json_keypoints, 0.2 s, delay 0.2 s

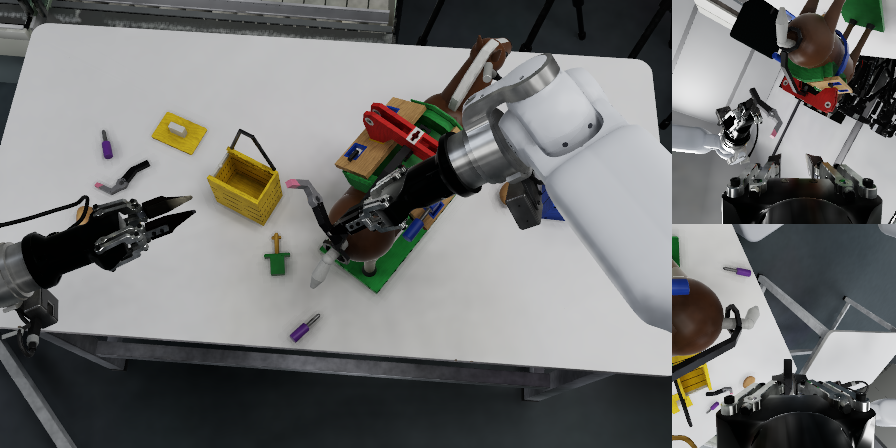R 465 -30 314, -18 73 -66, -80 28 53, 9. L 481 157 326, 39 -92 7, 83 32 -45, 27. Camera 184 -41 1081, 35 1 -94, 4 -100 0
{"right": {"points": [486.1, -117.7, 392.8, 476.5, -34.2, 306.0, 453.3, -26.0, 321.2]}, "left": {"points": [434.0, 267.1, 317.7, 500.4, 164.5, 315.4, 461.3, 149.4, 336.5]}}

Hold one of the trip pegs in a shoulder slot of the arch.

{"right": {"points": [485.4, -82.3, 379.5, 471.6, 8.6, 301.8, 456.9, 14.6, 314.0]}, "left": {"points": [445.7, 256.2, 336.0, 509.0, 151.6, 330.8, 465.8, 135.8, 345.2]}}
